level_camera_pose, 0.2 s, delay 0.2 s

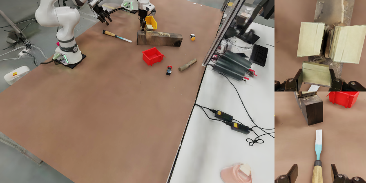R -205 736 1321, 67 70 -26, -35 -1 -94, 62. L 91 729 1250, 4 100 0, 18 0 -98, 49. Camera 870, 5 80 60, 100 -6 0
R449684580567570474465499406062 L523682563504600500518500402049

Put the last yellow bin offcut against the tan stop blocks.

L523682559504600501517500402009
